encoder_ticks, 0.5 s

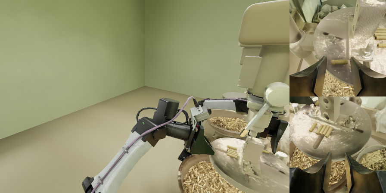R joints 76 64 98 -51 50 12, 179 -113 465, 89 41 -18, 42 -91 1, 25. L joints -18 100 120 -39 66 19, 345 50 442, 9 -99 -14, -100 -9 -1, 46. Camera 215 -546 799, -55 75 -36, 80 59 0
2914,2775,3165,1471,2617,2186,25,1843,3189,3411,1599,2793,2259,46

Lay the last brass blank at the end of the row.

2914,2775,3165,1471,2617,2186,26,1845,3182,3371,1600,2795,2257,45
